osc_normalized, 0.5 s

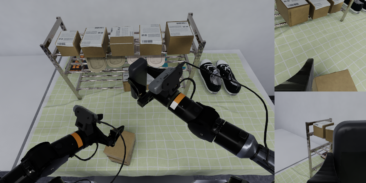R 296 12 413, 69 73 2, 73 -69 0, 62. L 210 122 253, 64 -55 -54, -54 -82 19, 99. Camera -5 7 749, 58 3 -82, 0 -100 -3

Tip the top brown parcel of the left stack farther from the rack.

[0.007, -0.100, 0.001, 0.009, 0.006, -0.043, 0.58, -0.108, -0.047, -0.238, 0.285, 0.447, 0.090, -1.00]
